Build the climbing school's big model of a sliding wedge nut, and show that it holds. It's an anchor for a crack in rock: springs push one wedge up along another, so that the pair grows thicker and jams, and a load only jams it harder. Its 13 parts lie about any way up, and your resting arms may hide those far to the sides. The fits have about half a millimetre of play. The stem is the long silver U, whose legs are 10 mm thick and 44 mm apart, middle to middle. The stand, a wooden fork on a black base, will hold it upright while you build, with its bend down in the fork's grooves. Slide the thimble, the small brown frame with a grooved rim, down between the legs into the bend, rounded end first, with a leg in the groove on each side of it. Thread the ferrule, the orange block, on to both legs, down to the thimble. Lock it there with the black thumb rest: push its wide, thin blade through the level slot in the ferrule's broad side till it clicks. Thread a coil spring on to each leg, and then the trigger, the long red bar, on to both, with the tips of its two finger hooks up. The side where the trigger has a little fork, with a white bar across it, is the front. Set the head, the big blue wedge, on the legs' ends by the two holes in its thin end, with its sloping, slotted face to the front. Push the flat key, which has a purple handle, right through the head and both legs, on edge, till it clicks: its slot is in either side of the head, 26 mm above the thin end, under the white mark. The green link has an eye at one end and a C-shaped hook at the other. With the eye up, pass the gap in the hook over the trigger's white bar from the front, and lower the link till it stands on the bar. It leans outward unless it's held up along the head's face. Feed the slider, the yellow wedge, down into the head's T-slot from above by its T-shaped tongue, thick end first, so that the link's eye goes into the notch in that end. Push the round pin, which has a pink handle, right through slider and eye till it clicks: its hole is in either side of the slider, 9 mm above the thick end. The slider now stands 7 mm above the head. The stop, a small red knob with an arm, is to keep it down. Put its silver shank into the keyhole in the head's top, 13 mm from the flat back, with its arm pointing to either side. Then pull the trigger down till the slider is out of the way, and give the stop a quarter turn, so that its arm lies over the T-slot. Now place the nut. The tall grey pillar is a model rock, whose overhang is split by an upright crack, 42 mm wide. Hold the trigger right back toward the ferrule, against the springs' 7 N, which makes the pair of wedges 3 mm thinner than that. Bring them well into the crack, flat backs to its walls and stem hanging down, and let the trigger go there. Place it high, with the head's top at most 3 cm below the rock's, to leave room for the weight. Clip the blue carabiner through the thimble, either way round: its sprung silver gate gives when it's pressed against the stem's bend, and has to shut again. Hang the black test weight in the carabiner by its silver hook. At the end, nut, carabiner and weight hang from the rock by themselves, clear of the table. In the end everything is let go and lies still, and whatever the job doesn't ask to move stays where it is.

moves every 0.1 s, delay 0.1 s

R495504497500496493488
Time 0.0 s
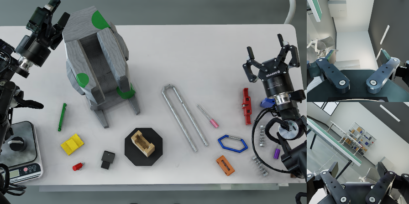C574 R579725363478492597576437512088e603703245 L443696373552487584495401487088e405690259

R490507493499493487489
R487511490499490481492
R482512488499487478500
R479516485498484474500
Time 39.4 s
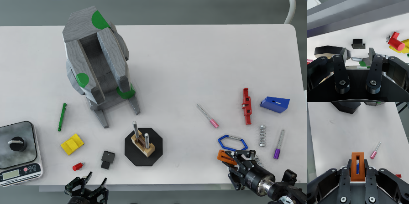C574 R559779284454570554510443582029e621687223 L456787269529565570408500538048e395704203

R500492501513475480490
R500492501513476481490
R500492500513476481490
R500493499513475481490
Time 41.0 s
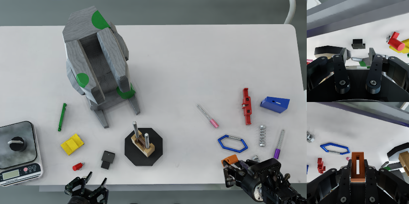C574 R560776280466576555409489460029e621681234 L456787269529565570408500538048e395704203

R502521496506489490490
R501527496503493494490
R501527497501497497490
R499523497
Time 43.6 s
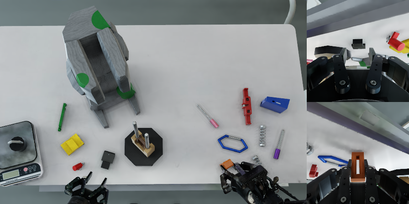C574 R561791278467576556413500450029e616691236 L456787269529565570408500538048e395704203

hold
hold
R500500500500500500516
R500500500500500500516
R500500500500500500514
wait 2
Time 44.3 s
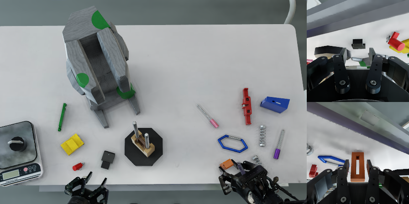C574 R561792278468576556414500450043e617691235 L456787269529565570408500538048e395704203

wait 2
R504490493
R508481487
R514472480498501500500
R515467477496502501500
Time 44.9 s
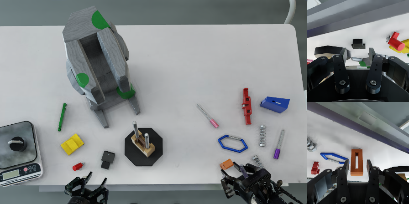C574 R563785273467576555414499450043e619685233 L456787269529565570408500538048e395704203

R515469482487510503500
R513473488479518505500
R507475500481522507500
R504479505483524507500
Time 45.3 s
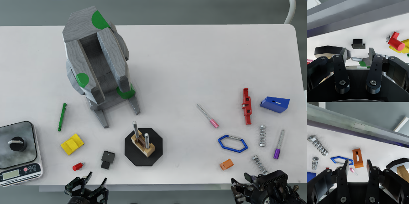C574 R568775266472587542405482473043e624672229 L456787269529565570408500538048e395704203

R501484508485525507500
R500486511486526507500
R498489512486527506500
R497491514487527505500
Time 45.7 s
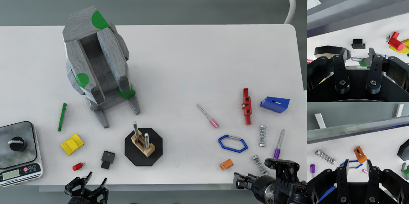C574 R569770269477593530406471518043e624669230 L456787269529565570408500538048e395704203

R495495514487527504500
R496498515486528502500
R494501515486527499500
R492502514487526497500e478493546
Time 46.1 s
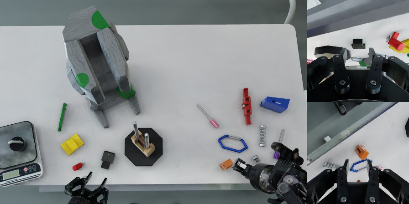C574 R567770272484597517424477560043e620670239 L456787269529565570408500538048e395704203

R491504515489522494500
R490505518491519492500
R488513514492516492500
R488520512494513491500
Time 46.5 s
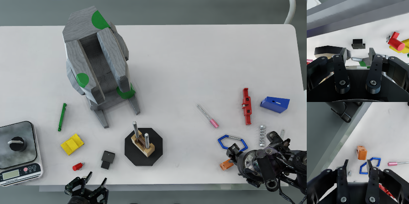C574 R563773277496600504445495583043e610670255 L456787269529565570408500538048e395704203

R492526506497506495500
R496527503
R501517498e490504507
R501506498e492497506
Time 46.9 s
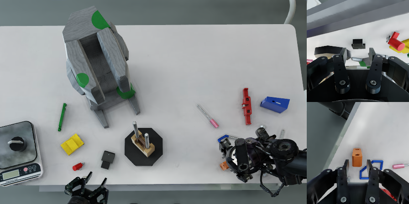C574 R561783277500600500450500587043e602674262 L456787269529565570408500538048e395704203

R501500503
R500500502
hold
hold
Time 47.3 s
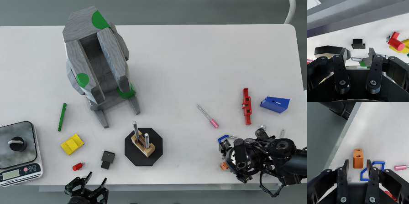C574 R562782278500600501449499586043e600674263 L456787269529565570408500538048e395704203

hold
R499508500
R499515500
R499520499499501500500
R499520499e487506508
R499518498e485503509
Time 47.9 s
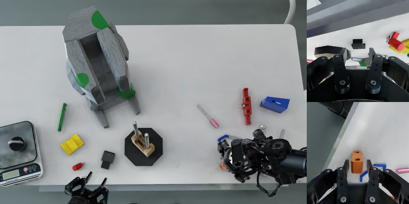C574 R561789278500600500451500587043e598677264 L456787269529565570408500538048e395704203

R501515501
R500511501
R501509499
R500506499500500500460
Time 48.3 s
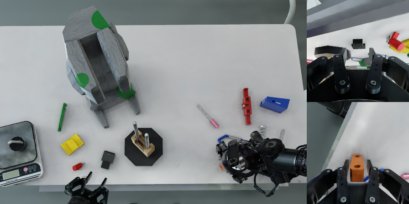C574 R561794278500600501450500587043e594679266 L456787269529565570408500538048e395704203

R500504499500500500460e492496505
R500502499500500500469e493495505
R501501500500499500476
R501501500500500500476
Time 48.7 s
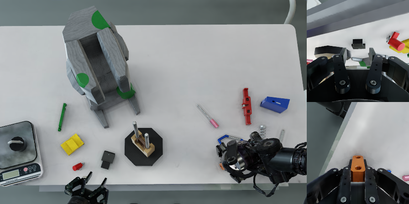C574 R561795278500600501451499587024e593678267 L456787269529565570408500538048e395704203

R501501500500500500476
R501488500 L503506506501499499500
R501475500 L505511512
R494463499500503504490 L507512517
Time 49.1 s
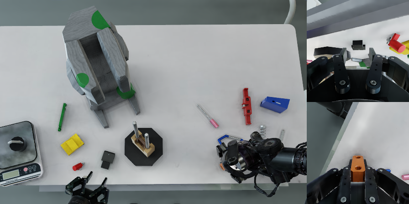C574 R561788277499600500451499587024e596673266 L457790271529565570407501538048e398707203

R486458498500507508490 L507511519e514515500
R470457499500513517490e521472488 L506510516e514513498
R457459501500517524490e524481483 L505509511
R454458510502518527490 L504508507
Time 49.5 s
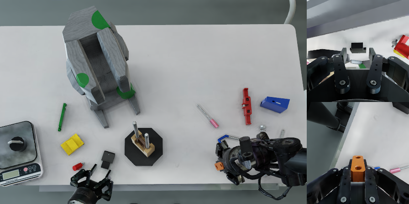C574 R549774277478597502467491594024e603666262 L459793276529565570407501538048e401711204

R455458516504518527490 L503505509
R461456522506517526490 L502503506501500500460
R465454525507516525490 L501501504501500500460
R470451528508516524490 L501500502500500500464
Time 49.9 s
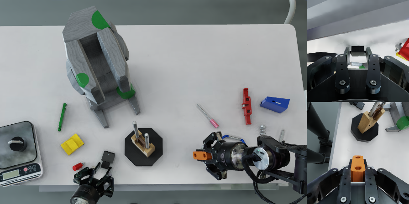C574 R531755286445581519497475597024e611664254 L459795278529564571407501538026e403712205

R472450528509515523490 L501499502500500500475e504502494
R472450527509514523490 L501499502500500500475e504502493
R471449525509513524490 L501500499500500500475
R468450520509514526490
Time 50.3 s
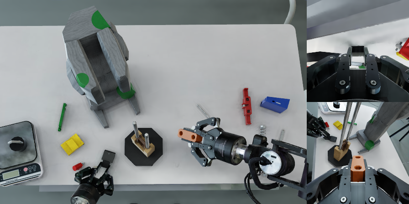C574 R519734298428555542527466590024e614667250 L460795278529565571407501538026e404713204

R464452515508514528490
R460461504504513528490
R460467500501513527490
R460473492498511526490
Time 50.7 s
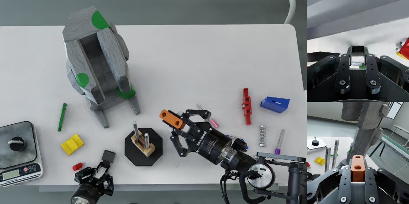C574 R505716304425521562557474578024e610680252 L459795278529564571407500538026e404713204

R461477488496509524490e471561499
R464482486495506519490e471560491
R469485486495505516490 Le503501494
R479496489497503510490 Le504501494
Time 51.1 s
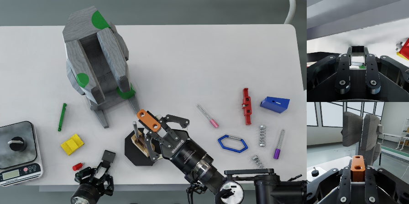C574 R490707299428502570570496572024e599701251 L460795278529564571407500538026e404713203

R489509494497502506490e487531478
R497509499e495517484
R500505499
hold
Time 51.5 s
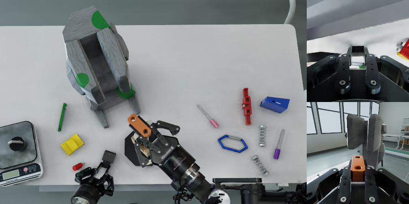C574 R488710298429501571571500571024e595709247 L460795278529565571407500538026e405713202

hold
hold
hold
R500502500
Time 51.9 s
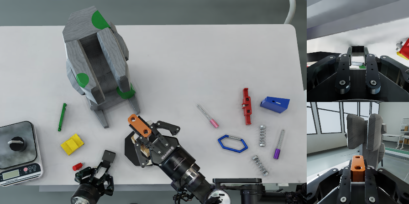C574 R488710298429501571571500571024e595709246 L460795278529564571407500538026e405713202

R501504499500500499490
R501507499
R501508499e499514481
R500508500e498517476
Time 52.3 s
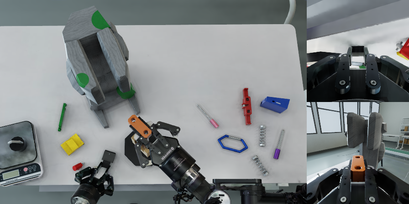C574 R488711297429501570570498571024e595710244 L460795278529564571407500538026e405713202

R502510500
R501509500
R500507500e497510485
R499508499e496512481
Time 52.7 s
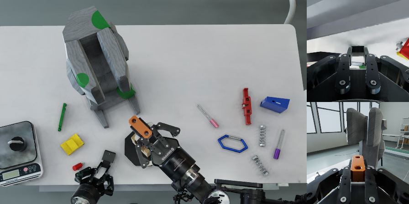C574 R488714297429501570570499571024e594714238 L460795278529564571407500538026e405713202

R501509500
R501508500
R500503500e497505492
Re497505492
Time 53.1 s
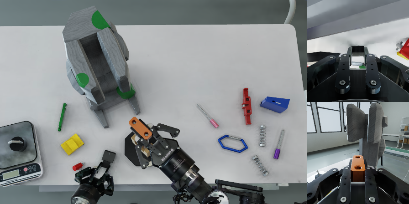C574 R488716297429501571571499571024e593717234 L460795278529564571407500538026e405713202

hold
hold
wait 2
R500514500
R500527500
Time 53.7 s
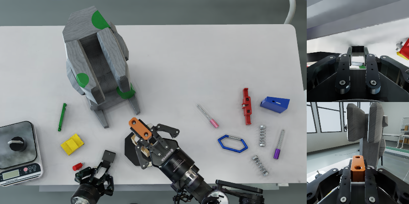C574 R488718298429500571571499571024e593718232 L460795278529564571407500538026e405713202

R500536499
R500536499e492508486
R500537499e491509486
R501537500
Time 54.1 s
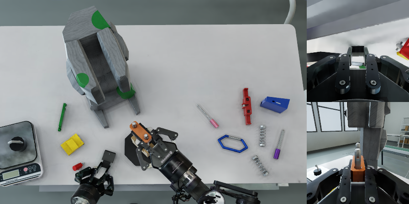C574 R488732297429501571571499571024e590720229 L460795278529564571407500538026e405713202

R500536500
R499536499
R499536499
R499536498
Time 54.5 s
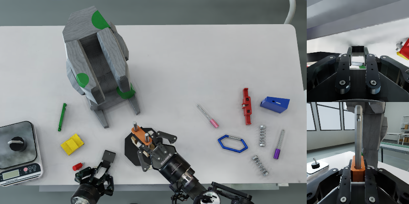C574 R489746298430501571571499570024e586723227 L460795278529564571407500538026e405713202

R499532498
R499528499
R499521499
R499516499
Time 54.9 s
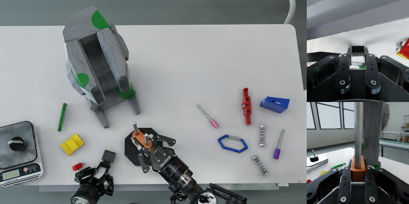C574 R489757297430501571571499570024e581725226 L460795278529564571407500538026e405713202

R499508499500500500514
R500504499500500499512e500499506
R500501499500500500510e501498506
hold
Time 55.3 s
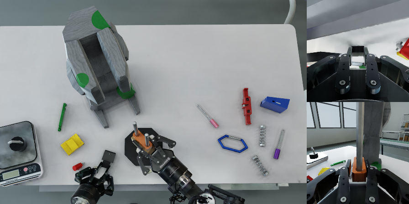C574 R488759297430502571571499571035e580725227 L460795278529564571407500538026e405713202

hold
hold
hold
R509500492 L500488500
R518500482 L500476500
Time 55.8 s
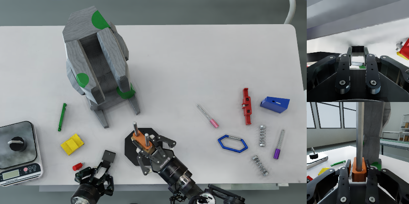C574 R489759296430501571571499570035e582724227 L460793278529565570407500538026e404712202

R530504476498499498500 L507466501499502499490
R538506475496498496500 L514463500497505498490
R550512481490495490500 L520457503498513500490
R558517486484492485500 L520454506501519503490
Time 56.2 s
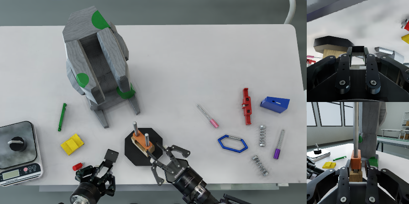C574 R503762287427511568568501573035e596717223 L465780277536567565411503546026e399707203

R564516492481493481506 L520456507503519502490e483484518
R564514493479494480506 L520461505503516501490
R564511491478496479500 L519467503503513499490
R565510491478499479500 L519470502503511498490
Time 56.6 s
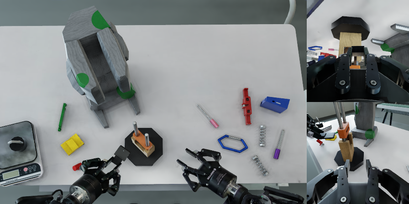C574 R529769282431550552563507577040e615699225 L474764278550566557424500565026e393703209

R564509490479502480500 L516481506501507499490
R564509490480504480500 L516489511501503499490
R564508491482506481500 L511494509
R564508492484507482500 L505497504
